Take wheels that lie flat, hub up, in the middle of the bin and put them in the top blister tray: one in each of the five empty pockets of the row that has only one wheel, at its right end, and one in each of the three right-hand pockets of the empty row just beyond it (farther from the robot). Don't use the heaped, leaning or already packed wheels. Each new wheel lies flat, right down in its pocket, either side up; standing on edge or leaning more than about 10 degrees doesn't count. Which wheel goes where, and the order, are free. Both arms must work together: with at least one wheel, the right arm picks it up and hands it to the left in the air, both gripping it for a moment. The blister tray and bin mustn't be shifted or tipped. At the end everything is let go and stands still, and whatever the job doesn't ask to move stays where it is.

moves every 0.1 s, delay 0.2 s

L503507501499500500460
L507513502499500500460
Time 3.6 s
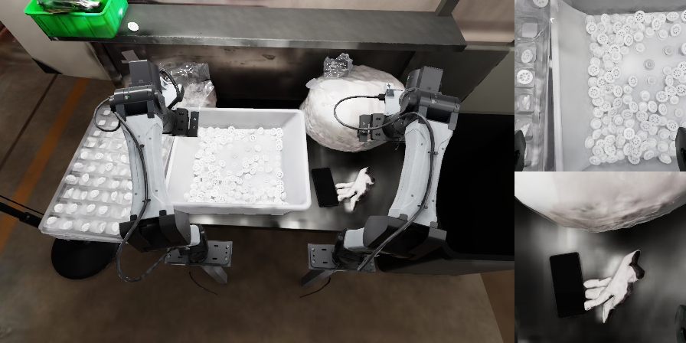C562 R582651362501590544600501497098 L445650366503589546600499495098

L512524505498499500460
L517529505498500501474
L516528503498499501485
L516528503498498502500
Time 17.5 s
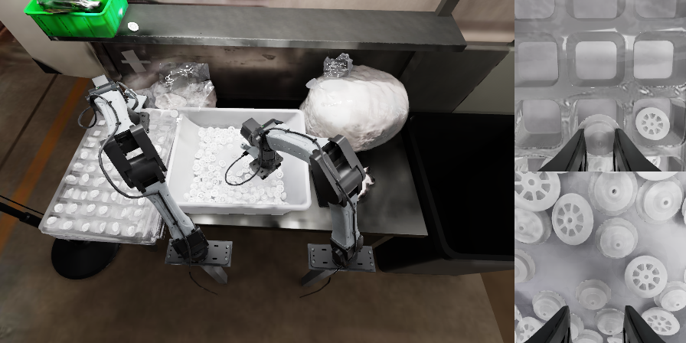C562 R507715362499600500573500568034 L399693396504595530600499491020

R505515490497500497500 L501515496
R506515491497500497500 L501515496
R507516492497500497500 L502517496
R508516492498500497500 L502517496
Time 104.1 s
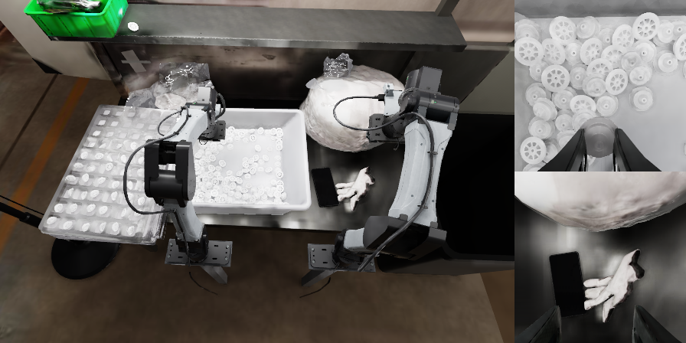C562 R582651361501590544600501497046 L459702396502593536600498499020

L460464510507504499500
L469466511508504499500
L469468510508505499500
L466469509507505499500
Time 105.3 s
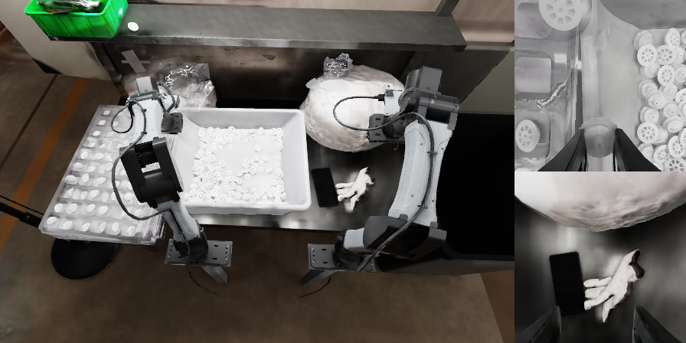C562 R582651361501590544600501497046 L425692396503592539600498497020

L455486509505504500500
L466487508505504500500
L467488508505505500500
L463488507505505500500
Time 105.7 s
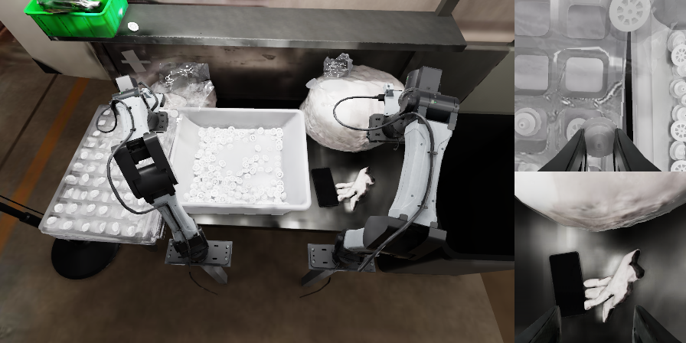C562 R582651361501590544600501497046 L414691396503592539600498496020

L454488508505504500500
L464490506504504500500
L465490507505504500500
L463489507505505500500
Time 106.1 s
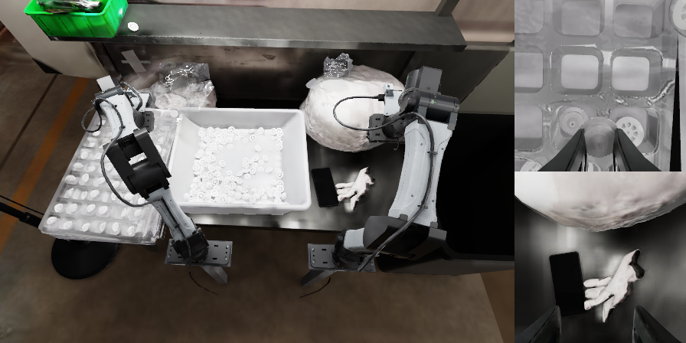C562 R582651361501590544600501497046 L402691397504592539600498495020

L454489507506504500500
L464490505505503500500
L465493505505504500500
L466493506505504500500
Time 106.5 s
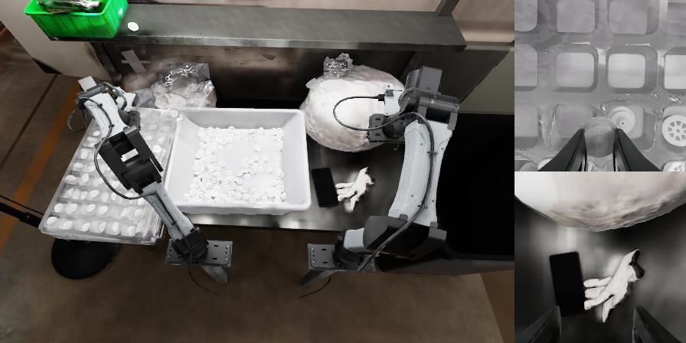C562 R582651361501590544600501497046 L390691397504592539600498494020

L463495506506503500500
L471495503505503500500
L480498502505503500500
L486500503505503500500
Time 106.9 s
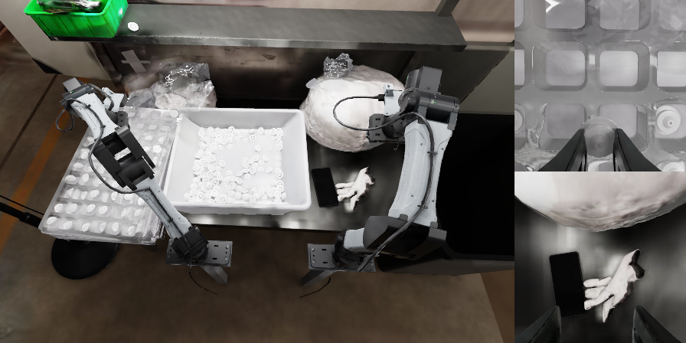C562 R582651361501590544600501497046 L381693398505592539600498493020

L487502503505502500500
L486504502505501500500
L488503501504501499500
L491505499503501498500
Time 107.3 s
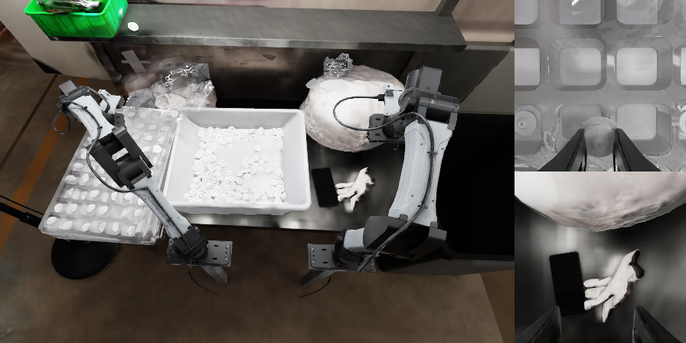C562 R582651361501590544600501497046 L377695398504592540600499491020

L493507500503501498500
L493507501503501498500
L494508500502501498500
L493507499503501498500
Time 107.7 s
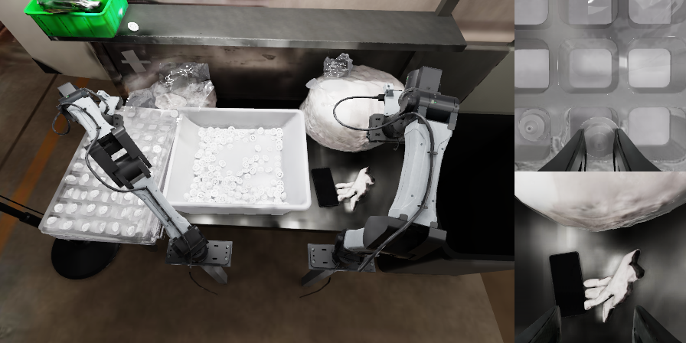C562 R582651361501590544600501497046 L376696399503591541600500491020

L494505499503501498500
L495503498502501498500
L495500499503501498500
L495500499503501498500
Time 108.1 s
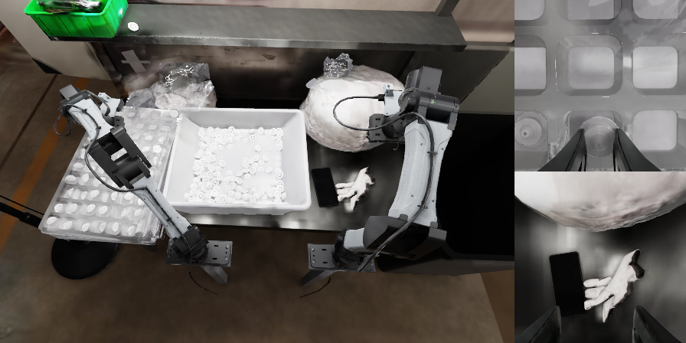C562 R582651361501590544600501497046 L375699399504591541600500491020

L495500499503501498500
L494500499503501498500
L495500499
L497499501
L499497502
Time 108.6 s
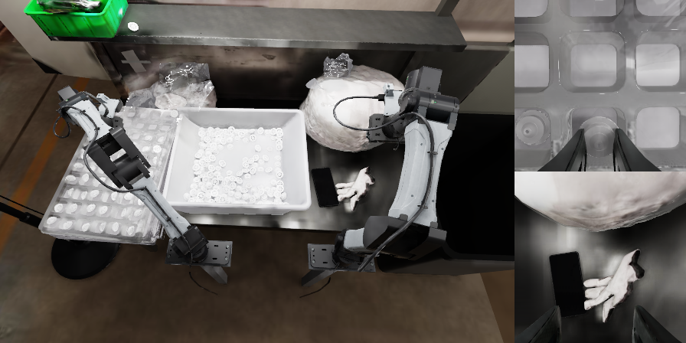C562 R582651361501590544600501497046 L374699398505591542600499491020

L500496502
L499496502
L499496502
L498497501
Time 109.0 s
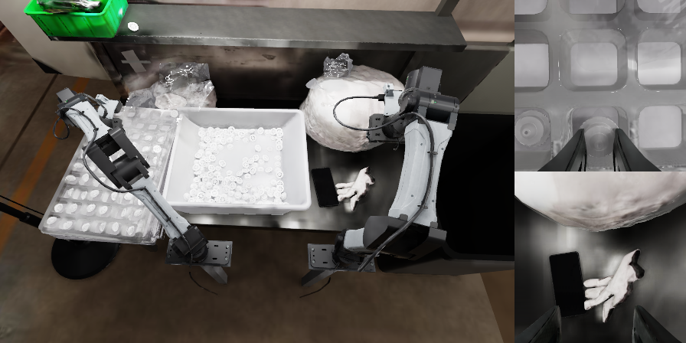C562 R582651361501590544600501497046 L374699398507590543599498490020

L498497501
L499497501
L499497501
hold
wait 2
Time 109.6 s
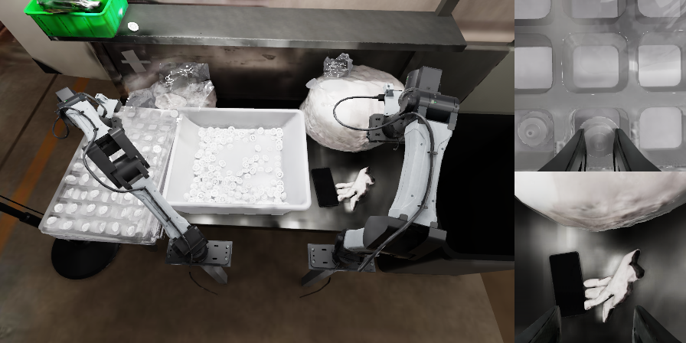C562 R582651361501590544600501497046 L374699399506590543599498490020

hold
L500501499499499500514
L500501500499499500506
hold
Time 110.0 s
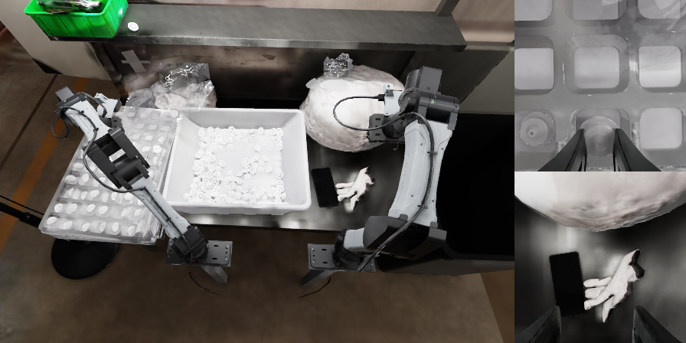C562 R582651361501590544600501497046 L374698399506590544599498490022

hold
L500502499
L501502499
L501502499
